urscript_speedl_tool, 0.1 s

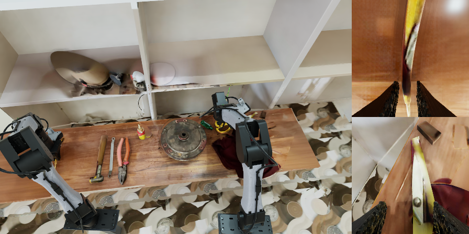R 308 922 605, 63 68 36, 46 5 -89, 55. L -562 942 399, 4 98 -18, 100 -2 8, 24. Camera 963, 0 83 55, 100 1 0

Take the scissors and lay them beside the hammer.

speedl(in_tool([-0.058, 0.017, 0.047, -0.10, -0.05, -0.13]), a=5) # right
rq_move(101) # right
speedl(in_tool([0.000, 0.000, 0.000, 0.00, 0.00, 0.00]), a=5) # left
rq_move(190) # left
